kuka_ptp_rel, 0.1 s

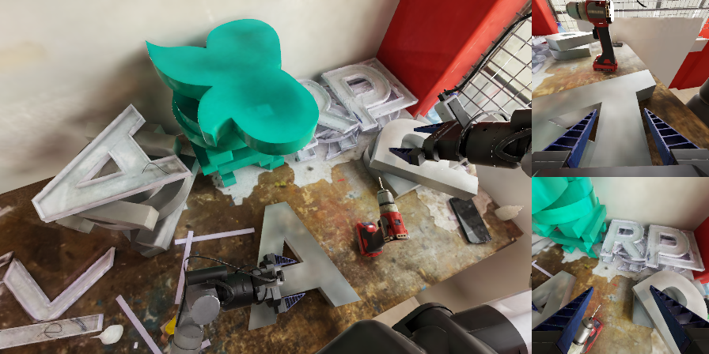R joints 45 -86 -87 -102 -108 76 -93, 362 -498 307, 77 8 -64, 10 -100 0, 103. L joints -37 29 -29 -106 98 72 149, 244 -99 57, -32 -88 -34, -94 34 0, 89. Camera 225 23 840, 40 -25 -88, -54 -84 0

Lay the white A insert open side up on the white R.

R: GRIP(103.3)
L: PTP_REL {A1 -0.04, A2 1.79, A3 2.06, A4 -2.86, A5 -0.78, A6 -1.37, A7 -4.45}
L: GRIP(90.3)
